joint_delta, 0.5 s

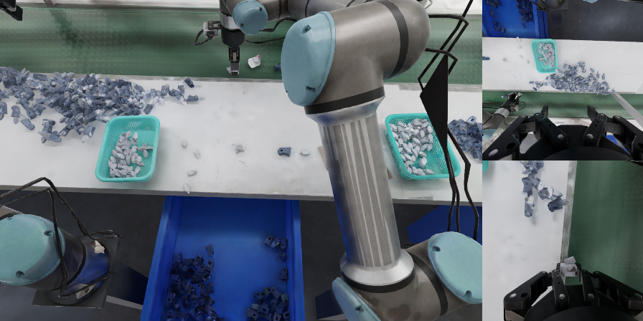R joints 113 -41 63 -112 -90 108, 667 44 43, 0 0 -100, 100 10 0, 38. L joints 73 -127 112 -102 -81 -16, 368 455 425, 47 2 -88, -2 100 1, 88. Camera -118 -16 750, 51 3 -86, 4 -100 -1

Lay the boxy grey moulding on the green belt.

R479607306587500499463
